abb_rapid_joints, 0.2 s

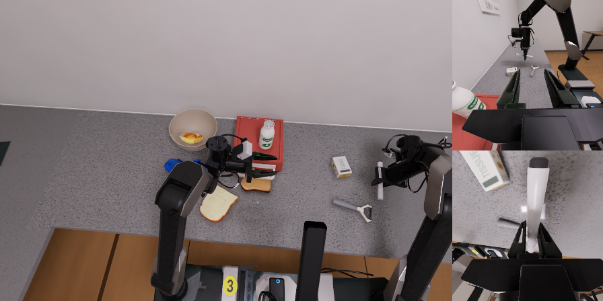R joints -9 119 -88 51 14 -1, 366 -349 85, 6 19 -98, -11 -97 -20, 19. L joints -21 113 -47 -66 -68 6, 330 44 235, 1 -100 0, -100 -1 0, 50. Camera -102 147 1002, 53 5 -85, 8 -100 -1
T_ROB_R: MoveAbsJ [-9.0,119.1,-88.5,51.3,13.6,-1.5], vmax, fine, tool0;
T_ROB_R: g_MoveTo 19.1;
T_ROB_L: MoveAbsJ [-20.5,112.9,-46.9,-65.7,-68.3,6.5], vmax, fine, tool0;
T_ROB_L: g_MoveTo 49.5;

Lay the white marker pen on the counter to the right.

T_ROB_R: MoveAbsJ [-13.1,131.1,-100.7,63.6,6.7,-1.0], vmax, fine, tool0;
T_ROB_R: g_MoveTo 6.4;
